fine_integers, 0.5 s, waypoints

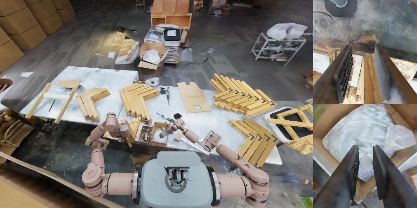R 515 40 183, 28 26 -92, 57 -82 -6, 15. L 342 370 422, -7 -3 -100, -3 100 -3, 25. Camera -103 62 1418, 64 4 -77, 2 -100 -3
51546,4001,18318,-27959,-8501,-5253,1541,34204,37038,42245,401,-30737,507,2468

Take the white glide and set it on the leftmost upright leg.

53403,2946,29728,-27985,39,-1773,1420,34200,37037,42241,398,-30737,507,2393
